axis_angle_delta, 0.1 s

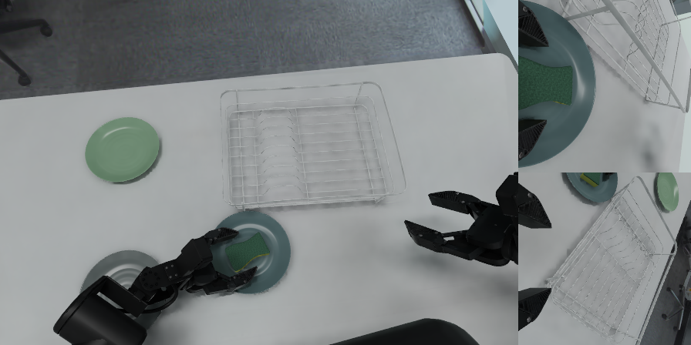R 312 -286 191, 58 41 -71, 57 -82 -1, 71. L 320 48 24, 28 -79 -55, -94 -34 0, 85. Camera 153 44 819, 41 -6 -91, -15 -99 0

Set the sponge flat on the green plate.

right position: 0.0 0.0 0.0; rotation: -0.55 -0.71 0.45 0.1; gripper: 7.2
left position: 0.0 0.0 0.0; rotation: -0.96 0.04 -0.27 0.1; gripper: 8.0
